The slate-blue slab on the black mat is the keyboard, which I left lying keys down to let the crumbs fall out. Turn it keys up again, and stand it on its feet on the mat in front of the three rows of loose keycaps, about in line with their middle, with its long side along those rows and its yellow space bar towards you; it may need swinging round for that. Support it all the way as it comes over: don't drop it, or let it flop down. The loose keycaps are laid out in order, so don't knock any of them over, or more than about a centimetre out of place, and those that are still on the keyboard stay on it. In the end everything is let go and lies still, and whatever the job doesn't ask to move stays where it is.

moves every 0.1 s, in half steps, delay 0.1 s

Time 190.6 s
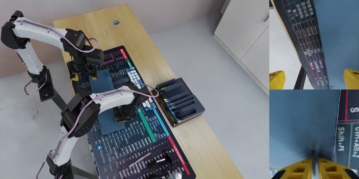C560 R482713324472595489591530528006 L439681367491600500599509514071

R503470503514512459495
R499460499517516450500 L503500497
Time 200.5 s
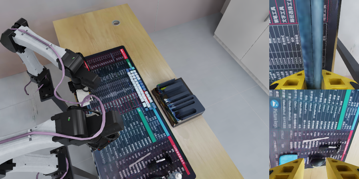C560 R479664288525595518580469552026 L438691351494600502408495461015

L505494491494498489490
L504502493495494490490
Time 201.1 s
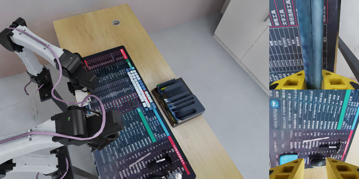C560 R479664288525595518580469551026 L437691351497600501407498463015

L510516501490498513490
L511514497486500517490
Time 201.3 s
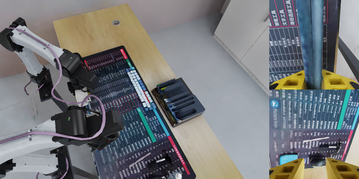C560 R479664288525595517580470551026 L437691351497600501407497463015

L518510492477500522514
L525508485468500522507
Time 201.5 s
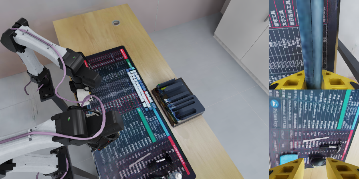C560 R479664288525595517580470551026 L439691351492600498407492464015

L532504483451496520506
L541478483438488513500
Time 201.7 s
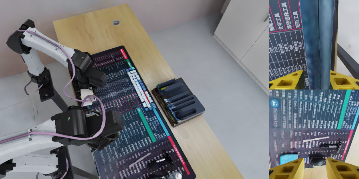C560 R479664288525595517580470551026 L440695351484598492407482467023

L550472500437476506500
L551480515441470507500
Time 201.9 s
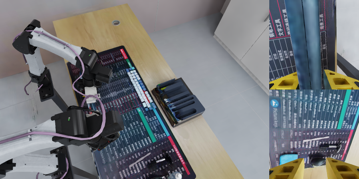C560 R479664288525595517580470551026 L443696352480595478409474468022

L531486508459476508500
L518482492475482504500
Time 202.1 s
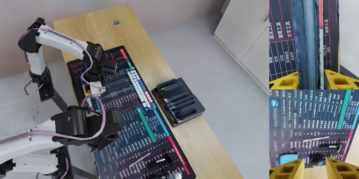C560 R479664288525595517580470551026 L447696356480591464412467466022

L508472483486488500500
L504468479492490500500
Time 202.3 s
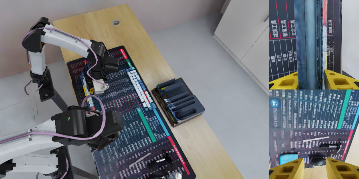C560 R479664288525595517580470551026 L448697357480589460413465465022

L504470479492490500500
L505470480492490500500
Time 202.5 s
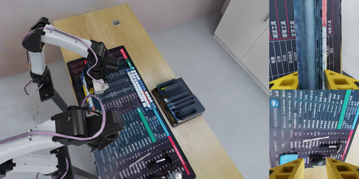C560 R479664288525595517580470551026 L448697357480589459413465466022

L502472483493490502500
L502476489496490502500
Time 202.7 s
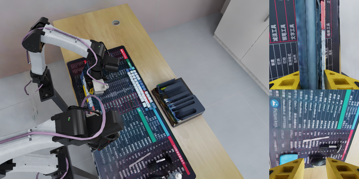C560 R479664288525595517580470551026 L448696355480588457413464466022

L500484494499492501500
L500488500
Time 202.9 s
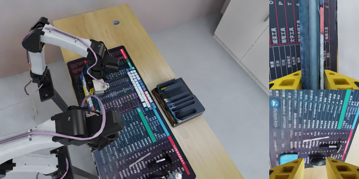C560 R479664288525595517580470551026 L449695354480587456414463464022

L500492503
L500494503
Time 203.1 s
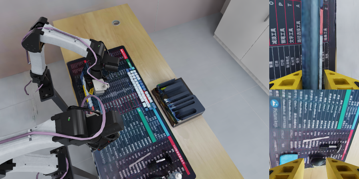C560 R479664288525595517580470551026 L448694354480587455415462463022

L502498504
L502500504
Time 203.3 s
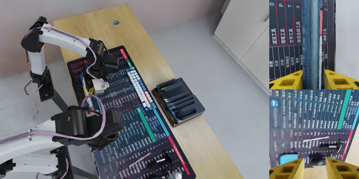C560 R479664288525595517580470551026 L448693354481587455415462463022

L502502504
L502502504
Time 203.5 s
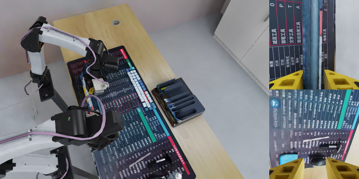C560 R479664288525595517580470551026 L448693354481587455415462463022

L502504504
L502504504
L502504504
L500504503
L500504503
L500504503
L511500497470492505500
L524494492438484510500
L531502496424476519500
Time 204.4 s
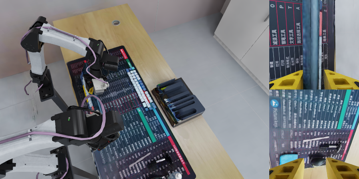C560 R479664288525595517580470551026 L449693354482585451416461464022

L534516502423472526500
L524520498433476533500
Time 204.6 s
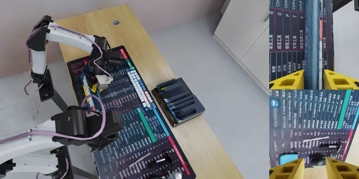C560 R479664288525595517580470551026 L453693356483575436420452464022

L515516495442478536500
L517522497453482535500
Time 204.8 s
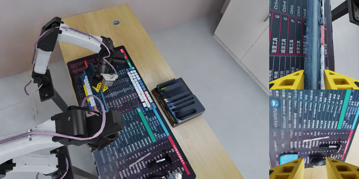C560 R479664288525595517580470551026 L456696358484563424426442467022

L521528501463486534500
L516524498472490526500
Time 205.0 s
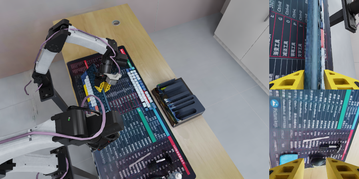C560 R479664288525595517580470551026 L458699358483555418431434469022

L507518496481494518500
L501512493485496513500
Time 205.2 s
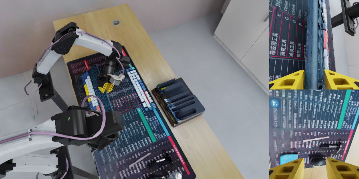C560 R479664288525595517580470551026 L461702359482551416435430471022

L504518496488496510500
L508530497489496509500
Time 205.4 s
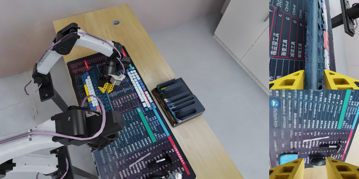C560 R479664288525595517580470551026 L461702359482550416435429471022

L508538500490498507500
L508544500495500506505
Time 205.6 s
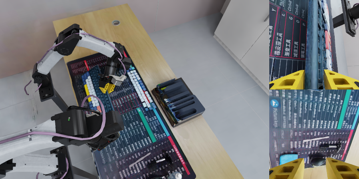C560 R479664288525595517580470551026 L462704360482550415436429472022

L507548501497502503505
L501544499501504501508
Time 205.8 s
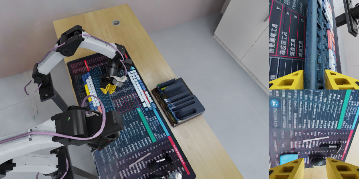C560 R479664288525595517580470551026 L463707360482550415436428472025

L496538499506506500505
L500530500507508498507
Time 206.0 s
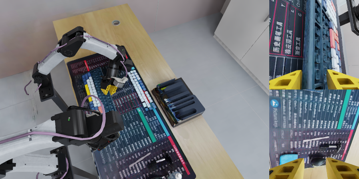C560 R479664288525595517580470551026 L464709360482551416435429471030

L503524503507506498505
L506520503506506500507
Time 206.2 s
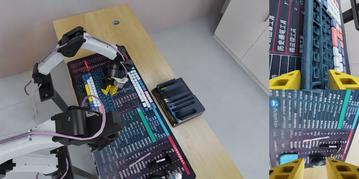C560 R479664288525595517580470551026 L464711361482554418433432470035

L507518501504506501500
L506518500504504504500
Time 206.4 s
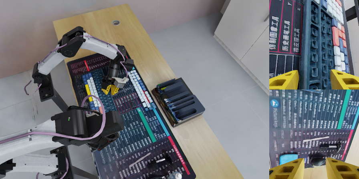C560 R479664288525595517580470551026 L466710362482556419431434470039

L499526499503504506500
L497534503504504507500
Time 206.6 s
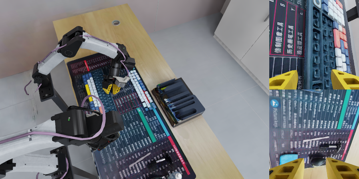C560 R479664288525595517580470551026 L468709362483557420429436470040

L500538506506504505500
L512534511511506497505
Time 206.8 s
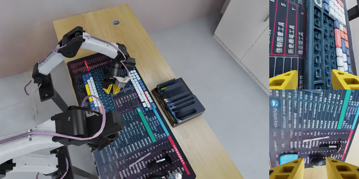C560 R479664288525595517580470551026 L468710362483558421429437469040

L520530516517506491505
L522514521522506482500
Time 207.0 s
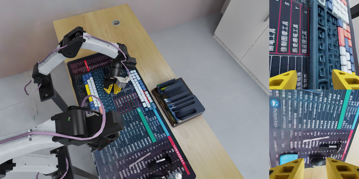C560 R479664288525595517580470551026 L469710363483561423427439468044

L521498525526506475500
L505462524526506470500
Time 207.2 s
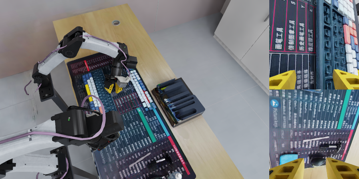C560 R479664288525595517580470551026 L471711365484565426425444467045

L492426523527506465500
L482414513523504467500
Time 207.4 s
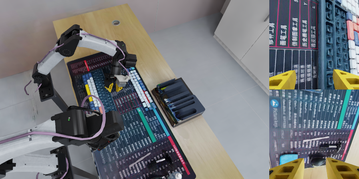C560 R479664288525595517580470551026 L471708366487571430420451465045

L479422508519504471500
L484464502511502483500
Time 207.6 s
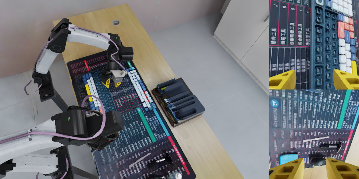C560 R479664288525595517580470551026 L469698368494576435415462463045

L493500502505502494500
L501520501
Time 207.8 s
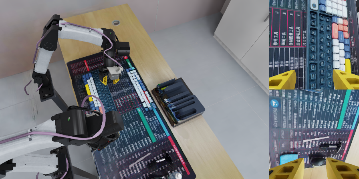C560 R479664288525595517580470551026 L468693368498578437413467463045

L501524501
L501522501
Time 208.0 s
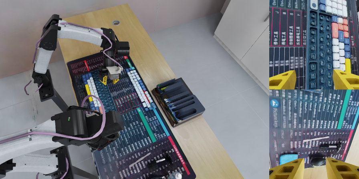C560 R479664288525595517580470551026 L468693368498578437413467463045

L503522500
L501522499
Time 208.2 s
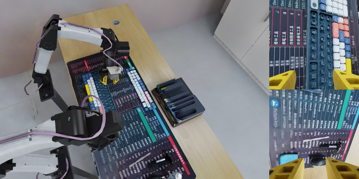C560 R479664288525595517580470551026 L468693368498578438413468463045

L500520500
L499516499
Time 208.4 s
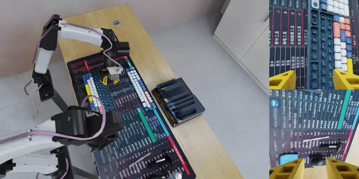C560 R479664288525595517580470551026 L468694368498578438413468463045

L499510499
hold
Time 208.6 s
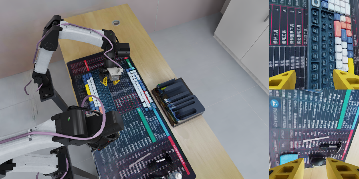C560 R479664288525595517580470551026 L468696368497578438413467463045

hold
hold
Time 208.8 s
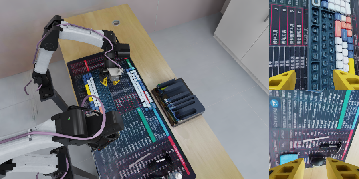C560 R479664288525595517580470551026 L468696368497578438413467463045

hold
hold
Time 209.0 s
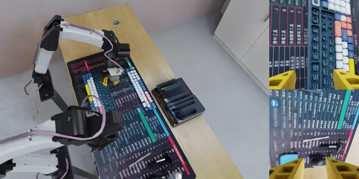C560 R479664288525595517580470551026 L468696368497578438413467463045

hold
hold
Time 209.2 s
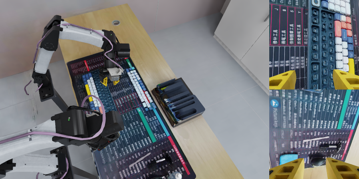C560 R479664288525595517580470551026 L468696368497578438413467463045

hold
hold
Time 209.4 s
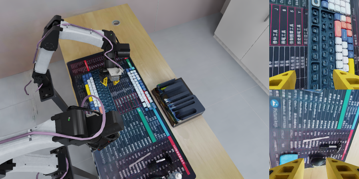C560 R479664288525595517580470551026 L468696368497578438413467463045

hold
hold
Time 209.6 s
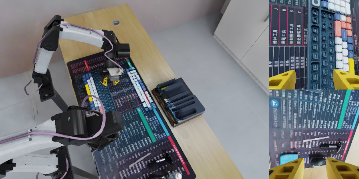C560 R479664288525595517580470551026 L468696368497578438413467463045

hold
hold
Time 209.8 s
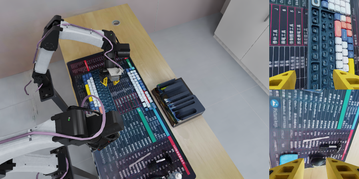C560 R479664288525595517580470551026 L468696368497578438413467463045

done
